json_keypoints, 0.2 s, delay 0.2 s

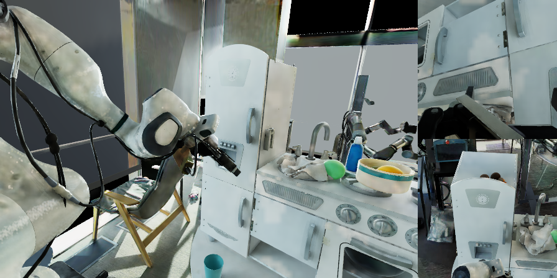R 523 -125 22, 55 -48 -68, 67 74 1, 90. Camera -79 -351 282, 86 45 -24, 48 -88 4
{"arm": {"points": [456.7, -67.4, 103.9, 486.3, -166.3, 21.8, 559.5, -84.5, 23.1]}}

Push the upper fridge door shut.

{"done": true}
